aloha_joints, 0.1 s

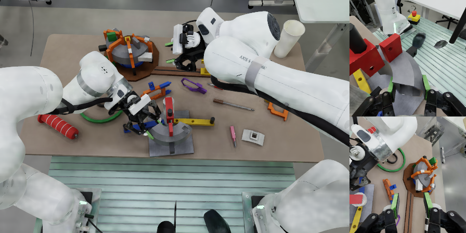R joints 43 -21 0 -134 49 151 -100, 415 18 326, 26 73 -63, 87 10 48, 44. L joints -23 -9 -3 -147 -62 104 141, 233 60 115, -55 -67 -50, -77 63 0, 51. Camera -150 0 1036, 44 0 -90, 2 -100 1
[-0.401, -0.156, -0.059, -2.563, -1.075, 1.812, 2.468, 0.63, 0.745, -0.364, -0.005, -2.333, 0.849, 2.640, -1.742, 0.54]

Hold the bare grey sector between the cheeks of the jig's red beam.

[-0.396, -0.128, -0.058, -2.540, -1.071, 1.811, 2.476, 0.14, 0.745, -0.364, -0.005, -2.333, 0.849, 2.640, -1.742, 0.54]
